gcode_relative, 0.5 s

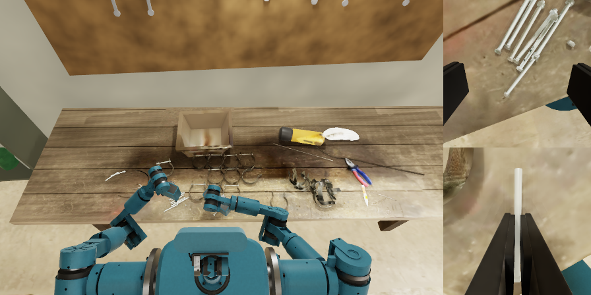R 398 -17 15, 10 -7 -99, -62 -78 -1, 3. L 434 232 95, 7 -4 -100, -43 -90 0, 71. Camera -106 -16 1303, 57 -1 -82, -1 -100 1

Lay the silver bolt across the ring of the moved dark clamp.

T1 G91 G1 X0.6 Y-1.2 Z24.5 A-0.2 B0.0 C0.0 S0.0
T2 G91 G1 X0.0 Y0.0 Z0.0 A0.0 B0.0 C0.0 S71.9
